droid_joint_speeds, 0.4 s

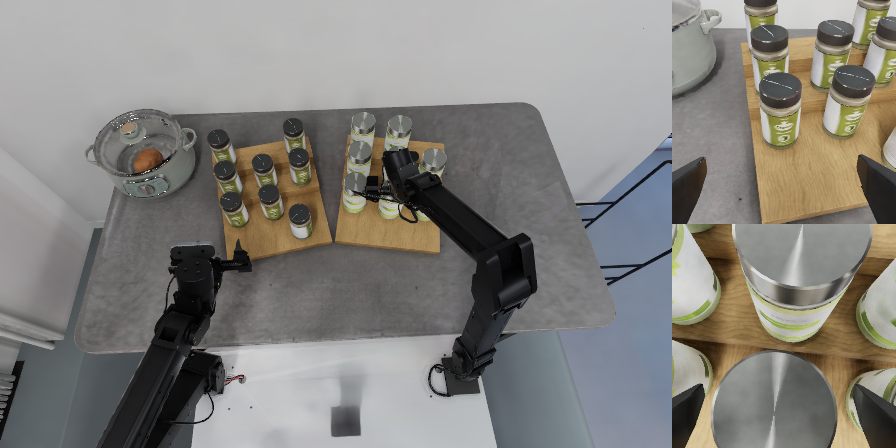R joints 22 102 80 -34 14 21, 440 -173 125, 55 -3 -83, -7 -100 -1, 88. L joints -17 36 29 -18 -15 -8, 271 262 189, 89 -1 -45, -1 -100 1, 88. Camera -97 15 976, 46 -3 -89, -6 -100 0

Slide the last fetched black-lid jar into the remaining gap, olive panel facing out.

[0.00, -0.01, 0.04, -0.05, 0.00, 0.00, 0.00, 0.00, 0.00, 0.00, 0.00, 0.00, 0.00, 0.00]
